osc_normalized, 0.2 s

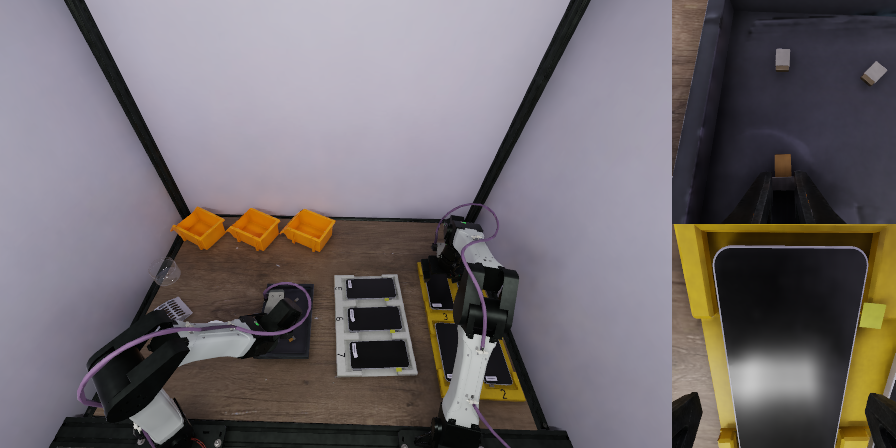R 442 -389 50, 4 -2 -100, -2 -100 2, 87. L 305 127 19, 63 6 -77, 9 -100 -1, 11. Camera -83 -48 859, 69 0 -73, 2 -100 1

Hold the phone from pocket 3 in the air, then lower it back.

[0.002, 0.002, 0.006, 0.000, 0.000, 0.000, -1.00, 0.000, 0.000, 0.000, 0.000, 0.000, 0.000, 0.83]
